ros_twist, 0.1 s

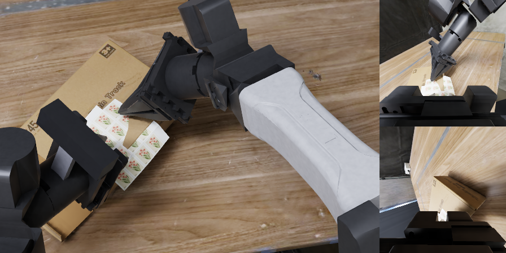R 497 40 96, 38 65 -66, -32 -58 -75, 0. L 436 67 96, 61 -67 -43, -77 -62 -15, 38. Camera 145 3 801, 41 -6 -91, -16 -99 -1

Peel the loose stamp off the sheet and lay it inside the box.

right_twist: {linear: {x: -0.011, y: -0.010, z: -0.048}, angular: {x: -0.01, y: 0.12, z: -0.01}}
right_gripper: {position: 0.000}
left_twist: {linear: {x: 0.014, y: -0.040, z: -0.016}, angular: {x: 0.08, y: -0.30, z: -0.04}}
left_gripper: {position: 0.038}
